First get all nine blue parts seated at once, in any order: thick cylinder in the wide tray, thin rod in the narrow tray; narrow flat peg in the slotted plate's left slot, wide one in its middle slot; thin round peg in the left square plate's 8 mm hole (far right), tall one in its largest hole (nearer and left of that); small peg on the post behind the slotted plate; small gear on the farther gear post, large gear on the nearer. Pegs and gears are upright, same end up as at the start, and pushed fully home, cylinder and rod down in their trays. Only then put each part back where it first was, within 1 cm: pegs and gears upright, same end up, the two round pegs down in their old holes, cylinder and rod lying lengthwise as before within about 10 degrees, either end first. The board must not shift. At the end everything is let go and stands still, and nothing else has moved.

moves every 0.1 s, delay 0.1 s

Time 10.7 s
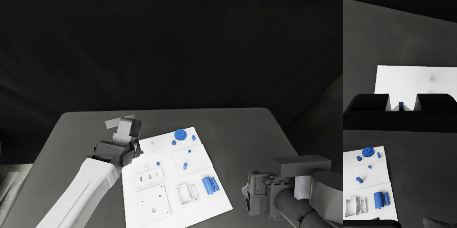C551 R558610272496569572600498507074 L463635311480577560595500531006

L514497459493501506494
L509503465494500505494
L508513471496500504494
L507519473496499504494
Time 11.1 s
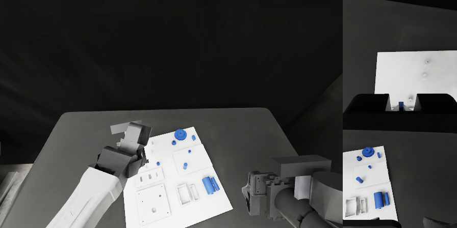C551 R558610272496569572600498507074 L467636301479581555596506529006

L506520476497499504494
L506521483498499503494
L504518488499499502494
L502515491499499502494
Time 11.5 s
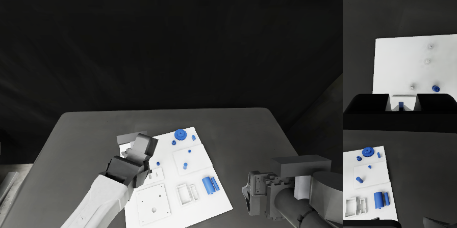C551 R558610272496569572600498507074 L469644295477583551595509529006

L501514491
L502514492
L502514491499500503494
L502512492
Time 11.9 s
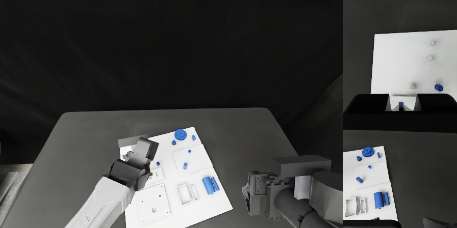C551 R558610272496569572600498507074 L468647294476583550595510529006

L502512493
L502514492498500502494
L501514491498500502494
L502512493
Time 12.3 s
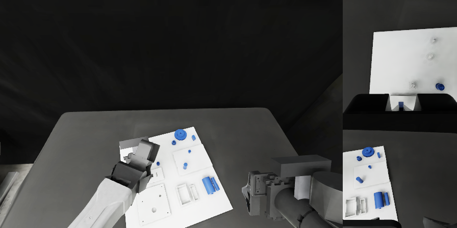C551 R558610272496569572600498507074 L469648294476583550595510529006

L502512493498500502494
L502510494
L502510494
L502510494
L502510494
L502509494
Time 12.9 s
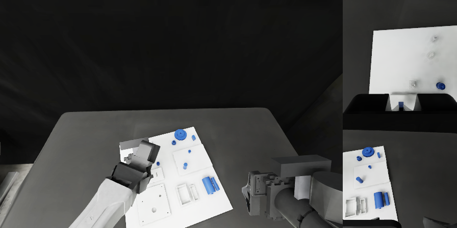C551 R558610272496569572600498507074 L469649293475583550595511529006

L500507496
L499504499
L499503500
L499502500
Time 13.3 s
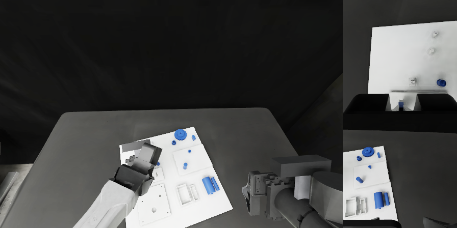C551 R558610272496569572600498507074 L469651292474583549595512529006

L499502500
L500502500
L500502500
L500502500
L500502500
L500502500
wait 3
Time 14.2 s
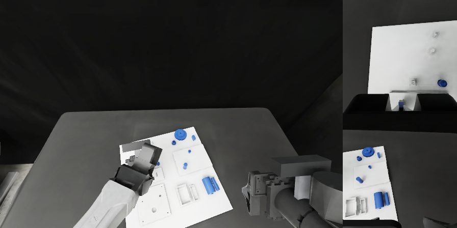C551 R558610272496569572600498507074 L469651292474583549595513529006

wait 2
L500501500
L500503500499500501494
L500505499
L500506499
L500504499499500501494
L500504499
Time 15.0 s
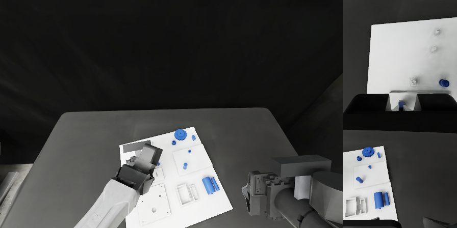C551 R558610272496569572600498507074 L469653292474584548595513529006

L500504499
L500502499
hold
hold
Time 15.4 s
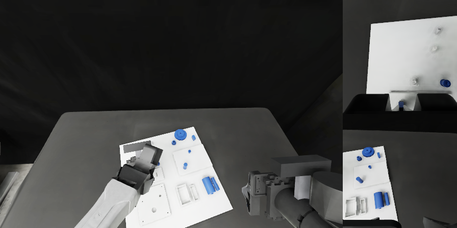C551 R558610272496569572600498507074 L469654292473584547595514529006

L499500499
L498500498
L497500498
L496498498
L497499498499499500494
L497500498
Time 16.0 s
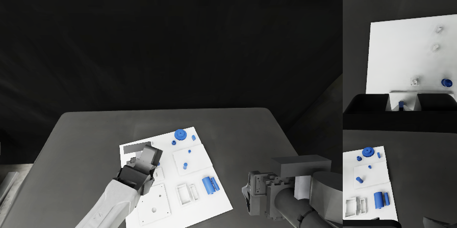C551 R558610272496569572600498507074 L469655291473584547595514529006

L497501498
L497503497498500501494
L497503497
L497503498
L497503498
L497503497
L497503497
L497503497
L497503498
L497503498
L497502498
L498502498
L499502498
L499502499
L499502499
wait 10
L501502501500500500494
L503502503501500500494
L504503504
L504503504
L504503505
L505502506
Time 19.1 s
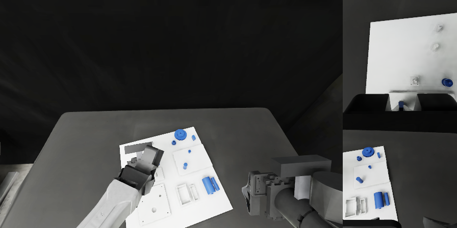C551 R558610272496569572600498507074 L469655291472584547595516528006

L505502505504500496494
L505502504507500494494
L504502501508500493494
L505502499508500491494
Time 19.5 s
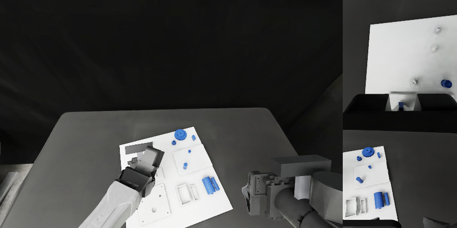C551 R558610272496569572600498507074 L469655292472581551595514528006

L505502498507500491494
L504501497505500491494
L503501497504500491494
L503501496504500490494
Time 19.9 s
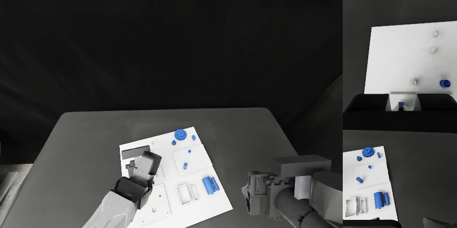C551 R558610272496569572600498507074 L469655292475578558595509529006

L503501496502500491494
L504501496500500493494
L504501497499500494494
L504501497500500494494
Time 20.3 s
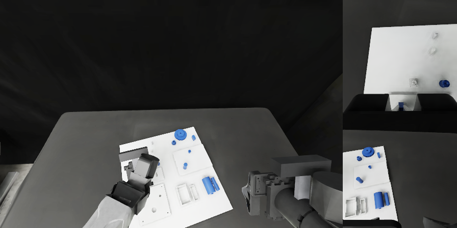C551 R558610272496569572600498507074 L469655292477577560595506529006

L504501497500500494494
L504501496499500494494
L504501497499500494494
L504501497499500494494
L503490500502500496494
L502479503505500498494
L502480503505500498523
L502480503505500497522
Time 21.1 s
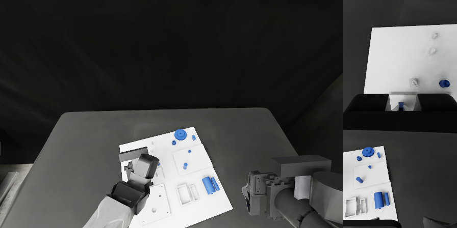C551 R558610272496569572600498507074 L469655292477577560595506529009

L502480503505500497519
L504478506506500496500
L506478506506500496500
L506478506506500496500
L505479506506500496500
L504480506506500496500
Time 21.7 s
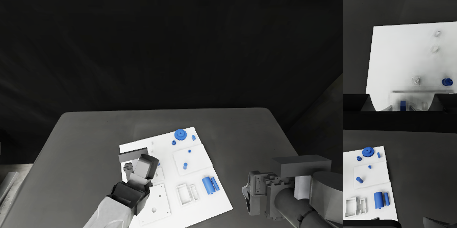C551 R558610272496569572600498507074 L468655291476577559595507529029

L504483506505500497500
L503491504503500498500
L501498502
L501500502
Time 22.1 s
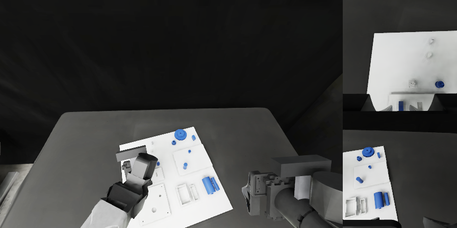C551 R558610272496569572600498507074 L469651292478575562596504529029

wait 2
L501496502501499499500
L501492502502500499500
L501486503503500498500
L501480503505500498500
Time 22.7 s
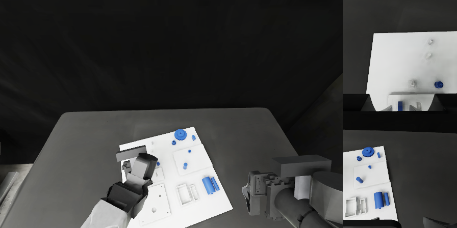C551 R558610272496569572600498507074 L469650292479575563596503529029

L506476509505501498500
L511476514504502499500
L520480524503508500500
L526485532504513500500
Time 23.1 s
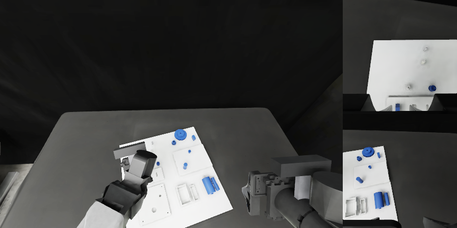C551 R558610272496569572600498507074 L471641296481571568596498528029

L531499533502518502500
L533514530500522504500
L533519527500524504500
L532516526501525504500
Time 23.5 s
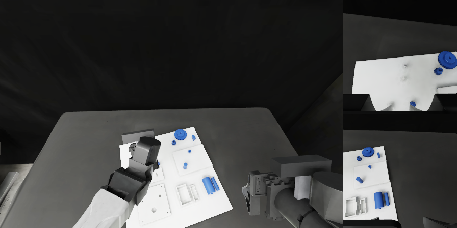C551 R558610272496569572600498507074 L479639307494567574599496512029

L532512527502526504500
L532510528502526504500
L533513529502526504500
L532517530502525504500
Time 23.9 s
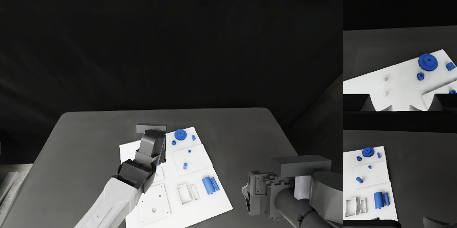C551 R558610272496569572600498507074 L489638316511563577599497488029

L523518521501519504500
L520522518500516504500
L518522517501513503500
L517523518501512503500
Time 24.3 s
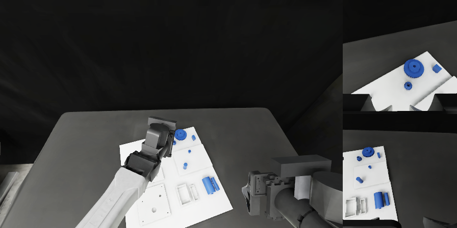C551 R558610272496569572600498507074 L496640323524560576596498471029

L514525514500510503500
L511525512499507503500
L508524510499505503500
L506522509499503502500
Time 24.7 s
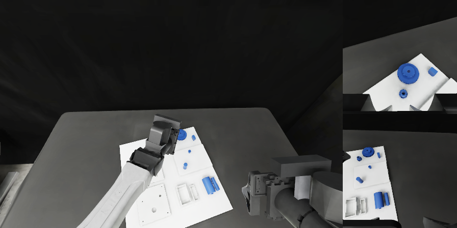C551 R558610272496569572600498507074 L499643326529560575594499465029

L506522508499502502500
L506522508499502502500
L506523508498502503500
L506522507498502503500
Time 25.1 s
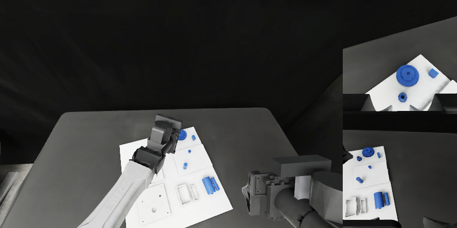C551 R558610272496569572600498507074 L500644328530559575593499464029

L504521504498502503500
L503521501498501503500
L503520500497501503500
L502521500497501503500
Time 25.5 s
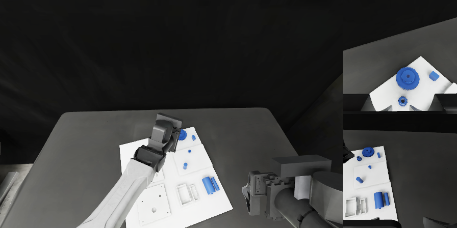C551 R558610272496569572600498507074 L501645329530559575593499464029

L502520500497501503500
L502520500497501503500
L502519499497501502500
L502512498
L502503499
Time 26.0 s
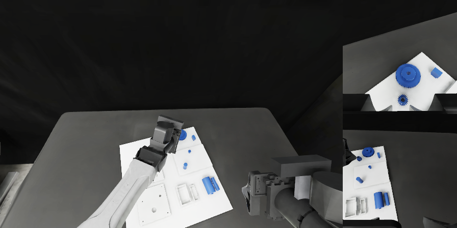C551 R558610272496569572600498507074 L501650329529562573593500463029

L501497500
L500496501
L500497501
L500498501
L500498501
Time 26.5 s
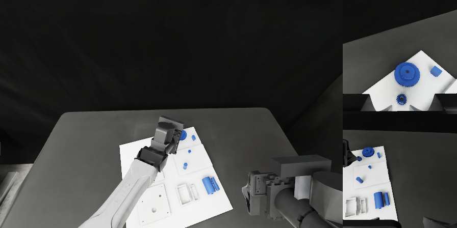C551 R558610272496569572600498507074 L501650329529561573593500463029

hold
hold
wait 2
L503498508
L507496514
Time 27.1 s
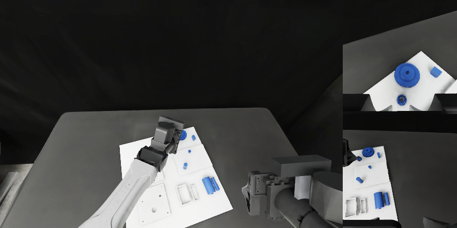C551 R558610272496569572600498507074 L501649329529562573593500463029

L508496517
L506506511
L504514506
L502517502
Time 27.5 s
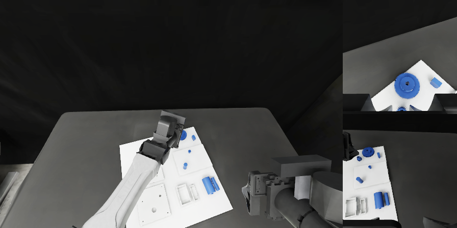C551 R558610272496569572600498507074 L504647334530560574593500463029

L500517499
L500515498
L500514497499500501500
L498520494497500502500
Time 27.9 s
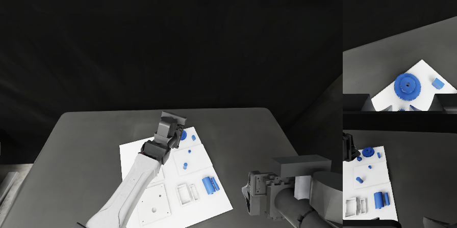C551 R558610272496569572600498507074 L504650335530560575593500463029

L498521493496500502500
L498519494497500502500
L499518494497500502500
L499517494497500502500
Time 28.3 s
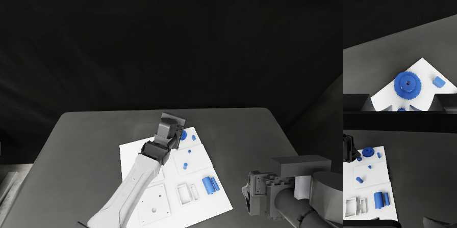C551 R558610272496569572600498507074 L504651335530561574593500463029

L499516495497500501500
L499516495497500501500
L499516495497500501500
L499514496
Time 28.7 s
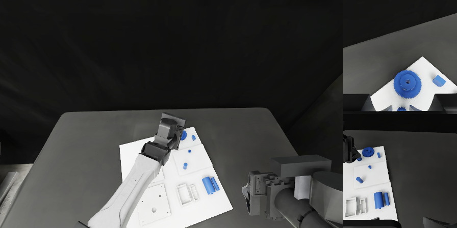C551 R558610272496569572600498507074 L503652334529562573593500463029

L500509497
L500505499
L500503499
hold
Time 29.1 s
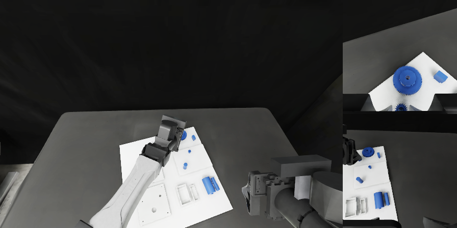C551 R558610272496569572600498507074 L503654333529563572593500463029

hold
hold
hold
hold
L500499501500500500471
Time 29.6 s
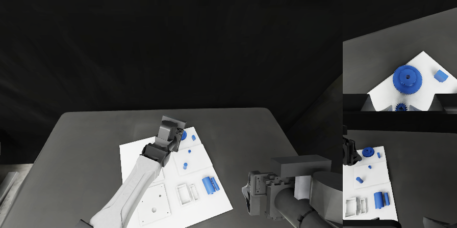C551 R558610272496569572600498507074 L503655333529563572593500463029

L500499500500500500471
L500499501501500500486
L500499501501500500488
L500499500500500500488
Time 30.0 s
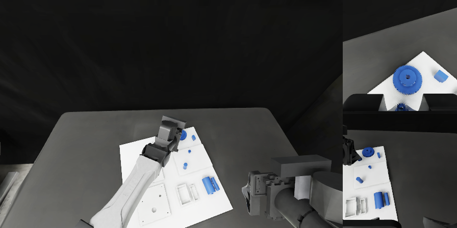C551 R558610272496569572600498507074 L503655333529562573593500463012

L500499499500500500488
L500490501501500500490
L500481501503500499490
L501468502505500498490
L501457503507500497490
L495446502508500497490
L488437502508499497490
L475431502511497496490
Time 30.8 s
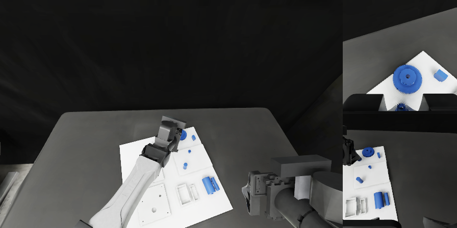C551 R558610272496569572600498507074 L503653333529562573593500463012

L464431501513494495490
L465442502511494496490
L457453503510492497490
L455461502511490497490
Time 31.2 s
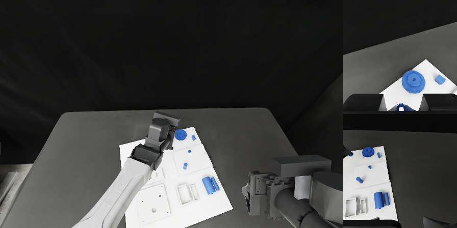C551 R558610272496569572600498507074 L495642332528555579594500467012

L461467499509492497490
L462476499507492498490
L465481501507493498490
L469483501506494498490
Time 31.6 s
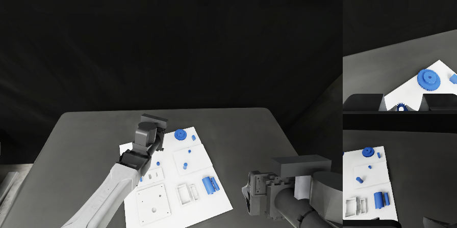C551 R558610272496569572600498507074 L485644331523551583596501472012

L475487501504495499490
L482485502504497499490
L487482504505498499490
L488483504505498499490
